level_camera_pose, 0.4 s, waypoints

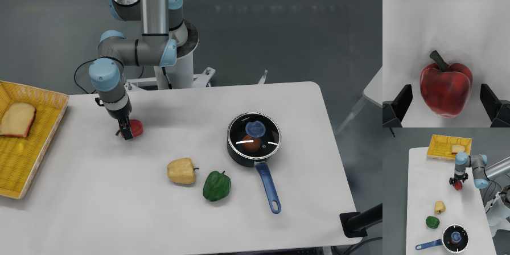R -239 957 517, 0 100 0, -28 0 96, 87. Camera 994, -2 88 47, 100 2 0
R440739379500600500472500596087

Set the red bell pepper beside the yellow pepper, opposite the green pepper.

R441746379500600500472500596048
